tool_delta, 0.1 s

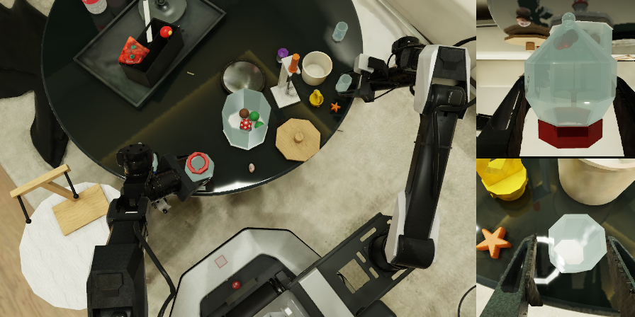R 293 971 507, -80 57 15, 18 -1 98, 50. L -95 896 247, 65 58 49, -61 1 79, 66. Camera 992, 0 96 29, 100 0 0

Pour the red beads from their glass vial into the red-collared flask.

R535495477500500501498 L500500500500500500486
